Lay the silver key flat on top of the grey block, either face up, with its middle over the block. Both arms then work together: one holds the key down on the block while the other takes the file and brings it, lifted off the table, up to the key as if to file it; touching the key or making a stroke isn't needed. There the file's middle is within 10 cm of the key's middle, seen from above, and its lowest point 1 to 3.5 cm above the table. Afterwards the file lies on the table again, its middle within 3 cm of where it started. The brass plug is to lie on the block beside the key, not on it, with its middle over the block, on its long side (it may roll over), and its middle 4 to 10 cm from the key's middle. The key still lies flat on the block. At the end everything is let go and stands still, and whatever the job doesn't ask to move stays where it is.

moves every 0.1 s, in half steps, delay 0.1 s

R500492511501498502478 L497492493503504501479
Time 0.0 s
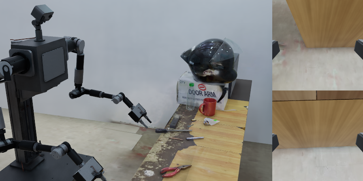C520 R461758586567568471461498408083e327718636 L523768794568570477465503406082e391720848 E500537

R498482516499498503478 L491486488503508503478
R498464539500496504492 L484468470508516505492
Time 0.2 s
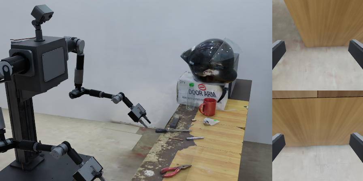C520 R461758587566570471462498408066e327718636 L522768792567570476463503407065e392720848 E500537

R496452562501494508500 L479452457514524508500
R497438582502492510500 L476430437516532507500
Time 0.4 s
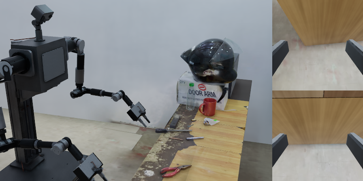C520 R460754593564572473464498407062e328719638 L520764788563573474456506410062e395720850 E500537

R498430595501490513500 L473420429520536507500
R499426599501490513500 L471416423521538509500
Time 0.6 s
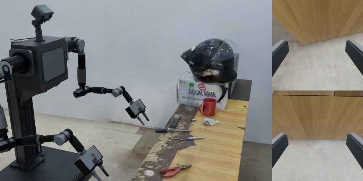C520 R459748603561575476467497406062e330719640 L517756781557577472445511417061e403719851 E500537

R500424601502490512500 L472414421521540509500
R498424601502490512500 L474412422521540509500
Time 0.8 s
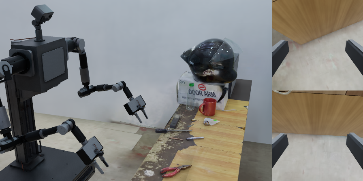C520 R459741614558579480471497404062e335718643 L513747773549582470433515428061e413717849 E500537

R499424599502490512500 L474412422519538510500
R499424599502488512500 L474410420519538510500
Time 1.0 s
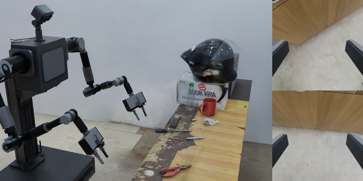C520 R458734625554583483475497403062e341717646 L510739765541586471422517440061e424713845 E500537

R500424601502488510500 L472410423520538507500
R500424601502490510500 L472412421520538507500
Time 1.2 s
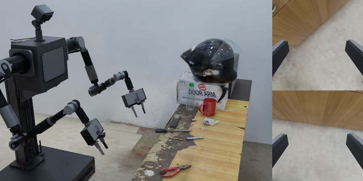C520 R457727636550586487479497402062e348715650 L507729757534590472413518454061e435708838 E500537

R498424601502490512500 L471412419519538510500
R500424601502490512500 L473410418519538510500
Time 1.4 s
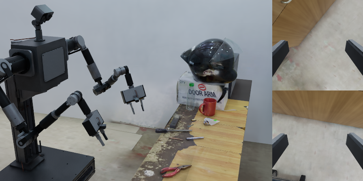C520 R456719647546588489483497401062e356712654 L503721749527593475407518468061e445701830 E500537

R500426601502490512500 L474412420521540509500
R500426601502490512500 L472412421521540509500
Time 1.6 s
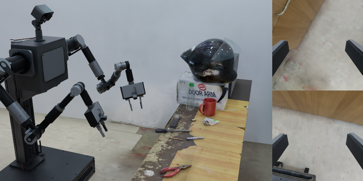C520 R456712658541591492487497401062e364708658 L500712741519596479403516484061e453693819 E500537

R500424601502490512500e578444526 L471410419519538510500
R498426601502488512500e576440520 L469412420519538510500
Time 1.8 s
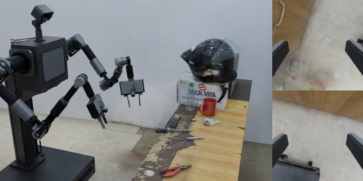C520 R455704670536593495491498400062e372703663 L497703733513598485401513501061e459683809 E500537

R499426599500488511500 L469412420519538510500
R500434588502492510500 L473424431516532509500
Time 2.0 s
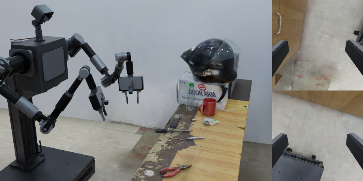C520 R454697680531595497496499400062e379697666 L493694724507599491402509516061e462672798 E500537

R500442577504492509500e552442523 L478434442516526507500e516392436
R502462551502494506500e540458498 L485456461511518506500e513418463
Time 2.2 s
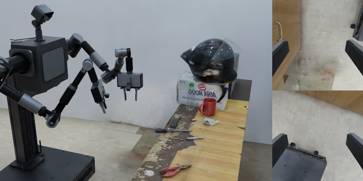C520 R454691690527596500499500400062e385691670 L491686717503600496404504528061e464661790 E500537

R505476524 L493472477506510504500
R502488510 L496490489
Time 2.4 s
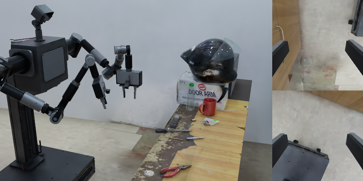C520 R454687695526597501501500400062e389687670 L489681713502600500406502534061e465653786 E500537

R503496501
R503500497
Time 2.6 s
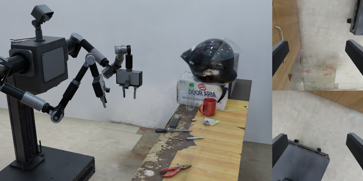C520 R454687696525597501501500400062e389686671 L489681713501600501406501535061e465651785 E500537

R502500495
R502498495
R502498495
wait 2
B505500500
B510500500
B515500501
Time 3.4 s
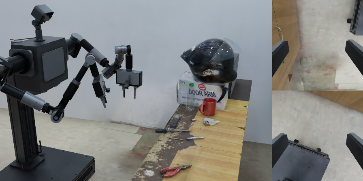C520 R454687696525597501501500400062e389686671 L489681713501600501406501535061e465651785 E500537

B518500500
B519500500
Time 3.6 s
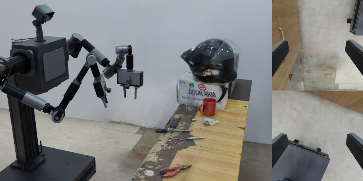C520 R456687695525597501501500400062e391686670 L491681712501600501406501535061e467651784 E500537

B519500500
B519500500
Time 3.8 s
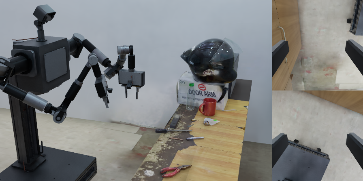C520 R458687694525597500501500400062e393686669 L493681711501600501406501535061e469651783 E500537

B519500500
B519500500
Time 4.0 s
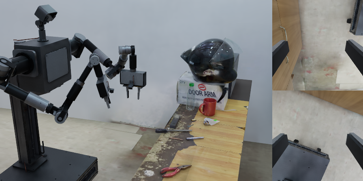C520 R460687693525597500501500400062e396686668 L496681710501600501406501535061e471651782 E500537

B519500500
B519500500
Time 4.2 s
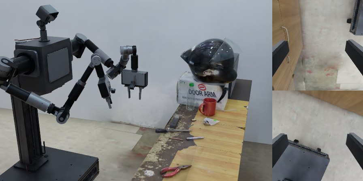C520 R462687692526597500501500400062e398686667 L498681710501600501406501535061e474651782 E500537

B519500500
B519500500
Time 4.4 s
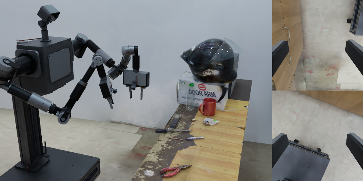C520 R465687692526597500501500400062e400686667 L500681709501600501406501535061e476651781 E500537

B519500500
B519500500
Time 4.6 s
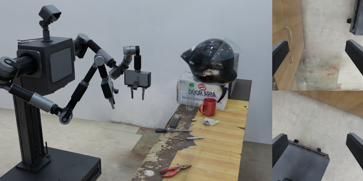C520 R467687691526597500501500400062e402686666 L502681708501600501406501535061e478651780 E500537

B519500500
B519500500
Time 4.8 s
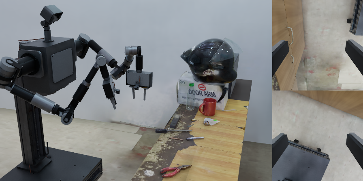C520 R469687690526597500501500400062e405686665 L505681707501600501406501535061e480651779 E500537

B519500500
B519500500
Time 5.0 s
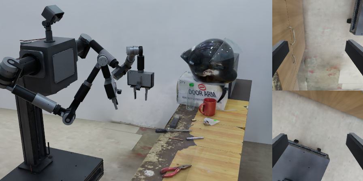C520 R471687689526597500501500400062e407686664 L507681706501600501406501535061e483651778 E500537

B519500500
B519500500
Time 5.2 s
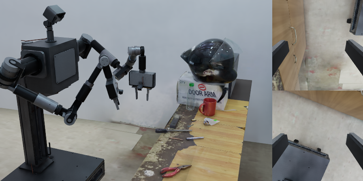C520 R474687688526597500501500400062e409686663 L509681705501600501406501535061e485651777 E500537

B519500500
B519500500
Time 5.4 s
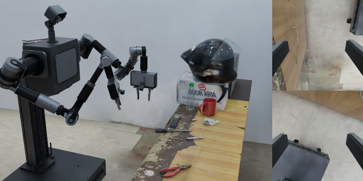C520 R476687687526597500501500400062e411686662 L511681704501600501406501535061e487651776 E500537

B519500500
B519500500
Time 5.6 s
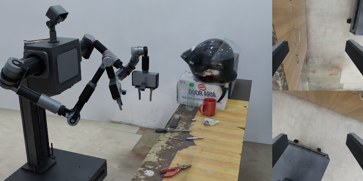C520 R478687686526597500501500400062e414686661 L514681704501600501406501535061e489651776 E500537

B519500500
B519500500
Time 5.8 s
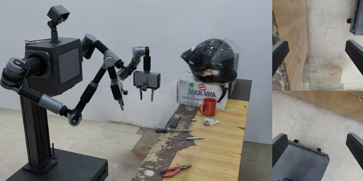C520 R480687685526597500501500400062e416686660 L516681703501600501406501535061e492651775 E500537

B519500500
B519500500
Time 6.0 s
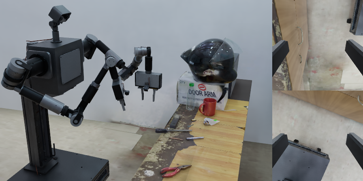C520 R483687685526597500501500400062e418686660 L518681702501600501406501535061e494651774 E500537

B519500500
B519500500
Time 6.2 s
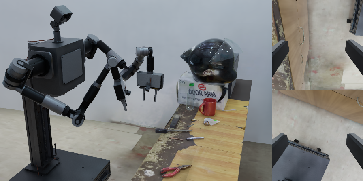C520 R485687684526597500501500400062e420686659 L520681701501600501406501535061e496651773 E500537

B519500500
B519500500
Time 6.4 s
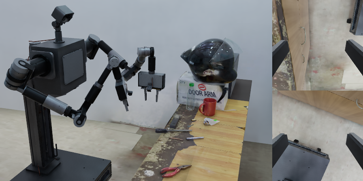C520 R487687683526597500501500400062e423686658 L523681700501600501406501535061e498651772 E500537

B519500500
B519500500
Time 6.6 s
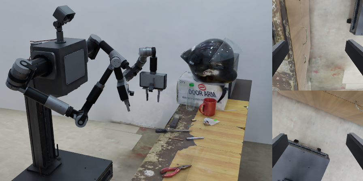C520 R489687682526597500501500400062e425686657 L525681699501600501406501535061e501651771 E500537

B519500500
B518500500
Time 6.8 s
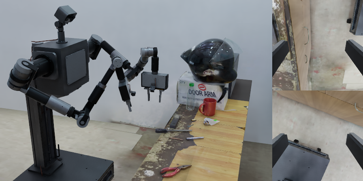C520 R492687681526597500501500400062e427686656 L527681698501600501406501535061e503651770 E500537

B518500500
B519500500
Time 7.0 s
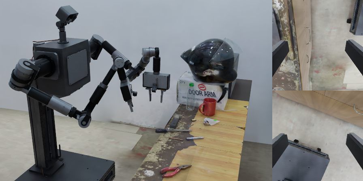C520 R494687680526597500501500400062e429686655 L529681697501600501406501535061e505651769 E500537

B519500500
B519500500
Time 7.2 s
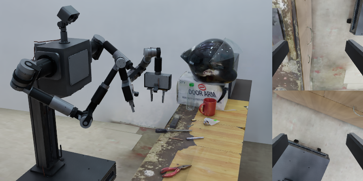C520 R496687679526597500501500400062e431686654 L532681697501600501406501535061e507651769 E500537

B519500500
B519500500
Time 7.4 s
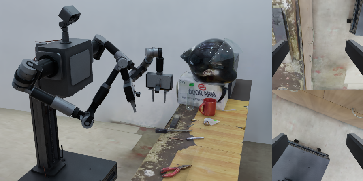C520 R498687679526597500501500400062e434686654 L534681696501600501406501535061e510651768 E500537

B519500500
B519500500
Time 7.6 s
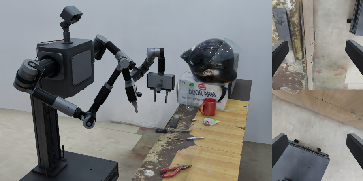C520 R501687678526597500501500400062e436686653 L536681695501600501406501535061e512651767 E500537

B519500500
B519500500
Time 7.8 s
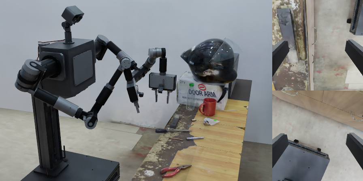C520 R503687677526597500501500400062e438686652 L538681694501600501406501535061e514651766 E500537

B519500500
B519500500
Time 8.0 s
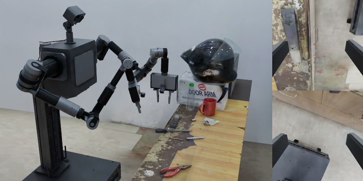C520 R505687676526597500501500400062e441686651 L541681693501600501406501535061e516651765 E500537

B519500500
B519500500
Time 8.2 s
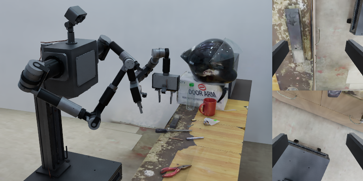C520 R507687675526597500501500400062e443686650 L543681692501600501406501535061e519651764 E500537

B519500500
B519500500
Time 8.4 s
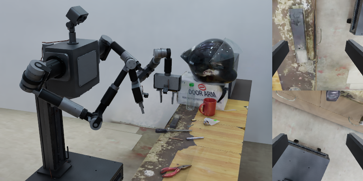C520 R510687674526597500501500400062e445686649 L545681691501600501406501535061e521651763 E500537

B519500500
B519500500
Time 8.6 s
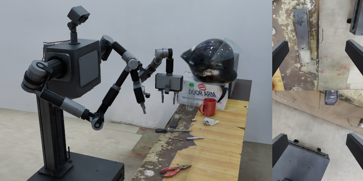C520 R512687673526597500501500400062e447686648 L547681691501600501406501535061e523651763 E500537

B519500500
B519500500
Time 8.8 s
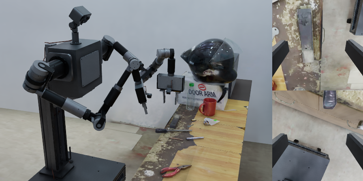C520 R514687672526597500501500400062e450686647 L550681690501600501406501535061e525651762 E500537

B519500500
B519500500
